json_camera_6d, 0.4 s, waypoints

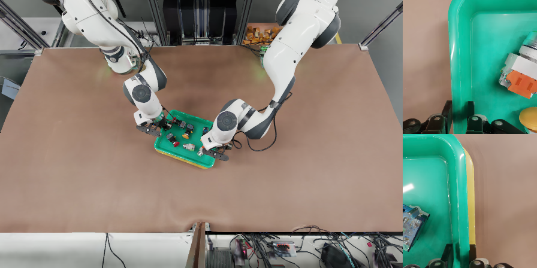R -211 -35 938, 2 32 95, -94 -32 13, 18. L 89 66 898, 1 32 95, -94 -33 12, 16. Camera 939, -2 -34 -94
{"right": {"position": [-0.211, -0.035, 0.938], "rotation": [-0.346, 0.890, -0.298, -0.938, -0.323, 0.126], "gripper": 0.018}, "left": {"position": [0.089, 0.066, 0.898], "rotation": [-0.348, 0.889, -0.296, -0.937, -0.325, 0.124], "gripper": 0.016}}

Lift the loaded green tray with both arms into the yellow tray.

{"right": {"position": [-0.223, -0.033, 0.957], "rotation": [-0.344, 0.888, -0.306, -0.939, -0.318, 0.135], "gripper": 0.000}, "left": {"position": [0.078, 0.069, 0.913], "rotation": [-0.343, 0.888, -0.308, -0.939, -0.318, 0.130], "gripper": 0.000}}
